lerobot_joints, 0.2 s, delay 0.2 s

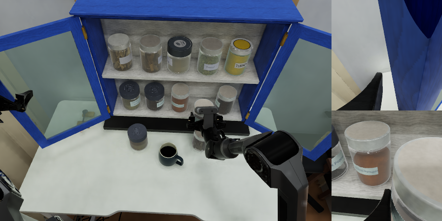R joints 29 120 -52 34 -45 -16, 466 -126 239, 92 9 -37, 9 -100 -2, 80. L joints 53 83 -65 -75 53 102, 372 492 454, 92 -9 -39, -15 -98 -13, 99. Camera -90 4 965, 62 2 -79, 4 -100 0
{"right_j1.pos": 29.5, "right_j2.pos": 120.1, "right_j3.pos": -51.7, "right_j4.pos": 34.0, "right_j5.pos": -44.8, "right_j6.pos": -16.3, "right_grip.pos": 80, "left_j1.pos": 52.5, "left_j2.pos": 83.4, "left_j3.pos": -64.8, "left_j4.pos": -74.5, "left_j5.pos": 52.7, "left_j6.pos": 101.7, "left_grip.pos": 100}

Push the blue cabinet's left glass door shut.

{"right_j1.pos": 24.1, "right_j2.pos": 128.8, "right_j3.pos": -66.4, "right_j4.pos": 32.9, "right_j5.pos": -38.6, "right_j6.pos": -19.6, "right_grip.pos": 54, "left_j1.pos": 52.5, "left_j2.pos": 83.4, "left_j3.pos": -64.8, "left_j4.pos": -74.5, "left_j5.pos": 52.7, "left_j6.pos": 101.7, "left_grip.pos": 100}
